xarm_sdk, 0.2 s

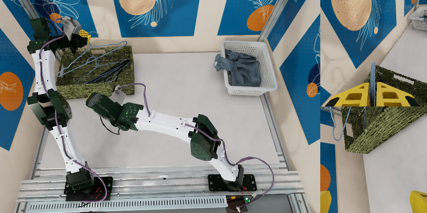R 278 235 229, 64 52 -56, -15 -63 -76, 80. L 569 307 328, 59 -76 -27, -80 -56 -19, 4. Camera -167 -5 971, 50 0 -87, -2 -100 -1
right.set_servo_cartesian([277.7, 234.9, 228.8, -126.3, -18.9, -37.6])
right.set_gripper_position(731)
left.set_servo_cartesian([569.3, 306.5, 327.5, -145.0, -70.5, -88.6])
left.set_gripper_position(39)

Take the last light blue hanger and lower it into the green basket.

right.set_servo_cartesian([277.7, 234.9, 228.7, -126.3, -18.9, -37.6])
right.set_gripper_position(728)
left.set_servo_cartesian([579.0, 318.2, 313.3, -150.7, -73.2, -82.7])
left.set_gripper_position(0)
